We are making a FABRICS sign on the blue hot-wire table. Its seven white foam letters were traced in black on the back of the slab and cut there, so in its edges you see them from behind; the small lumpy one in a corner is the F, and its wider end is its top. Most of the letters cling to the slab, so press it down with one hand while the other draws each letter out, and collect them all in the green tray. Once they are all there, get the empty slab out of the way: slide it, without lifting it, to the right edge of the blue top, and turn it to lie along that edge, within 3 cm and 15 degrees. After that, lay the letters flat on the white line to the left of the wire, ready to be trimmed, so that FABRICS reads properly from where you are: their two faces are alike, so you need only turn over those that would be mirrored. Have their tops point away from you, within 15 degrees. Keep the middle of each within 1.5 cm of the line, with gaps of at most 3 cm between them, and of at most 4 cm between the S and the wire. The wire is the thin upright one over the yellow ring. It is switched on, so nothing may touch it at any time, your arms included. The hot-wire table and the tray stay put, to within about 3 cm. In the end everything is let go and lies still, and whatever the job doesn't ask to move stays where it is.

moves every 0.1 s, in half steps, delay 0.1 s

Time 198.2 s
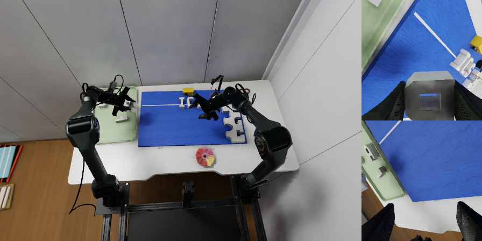C561 R521717384437576516563562454069 L445732404563574525546439565042

R432486526482510527500 L566480504494478472490
R426484530482512531500 L570478504494476470490
R436486526484510527500 L560482502494480474490
R432484528482510529500 L562480504494478472490
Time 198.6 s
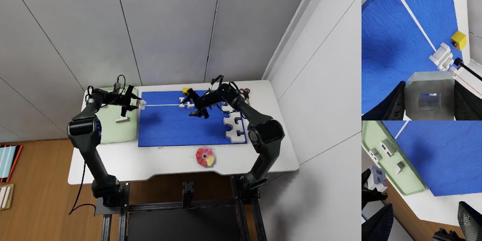C561 R510715388427568513551566444069 L455729405569566531529436571042

R426482532482512531500 L564478504494474470490
R438484528484510525500 L554484503494478474490
R438484528484512527500 L550484505494478472490
R440484529484512527500 L542486504494478474490
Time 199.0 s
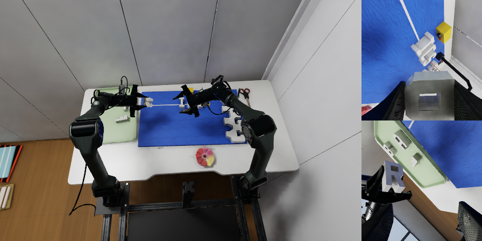C561 R501714391420559511539566436069 L464726405574557537512436576042

R442484529484512527500 L538488502494478474490
R450484525486512525500 L532492502495482478490
R459486524487510523500 L524494503497486484490
R465486520489508521500 L516496503497490488490
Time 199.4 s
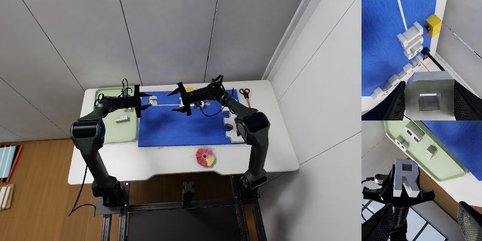C561 R493713395414549512527565428069 L469724405576549543496438578042

R471488518491508517500 L512498501499492490490
R475488515493506516500 L510500501498492492490
R483490511497504510500 L508502498498494494490
R483490511497504512500 L506502498
